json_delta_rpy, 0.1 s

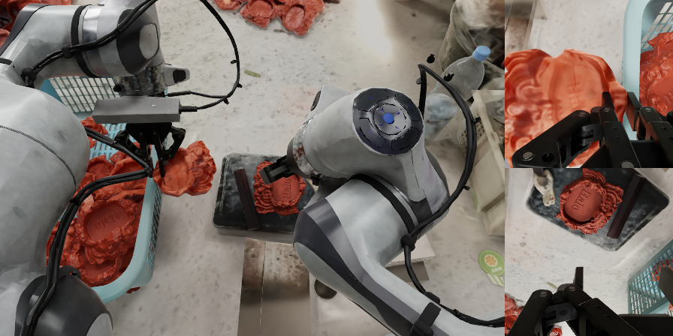R 388 -120 362, 40 7 -91, -24 97 -3, 74. L 466 130 312, -49 10 -86, 18 98 1, 18. Camera 84 26 954, 47 -11 -88, -24 -97 0

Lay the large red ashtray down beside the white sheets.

{"right": {"position": {"x": 1.7, "y": 7.4, "z": -1.0}, "rotation": {"roll": -0.1, "pitch": 0.1, "yaw": 0.5}}, "left": {"position": {"x": -6.2, "y": -15.6, "z": -0.7}, "rotation": {"roll": 0.0, "pitch": 0.1, "yaw": 3.4}, "grip": 0.00}}
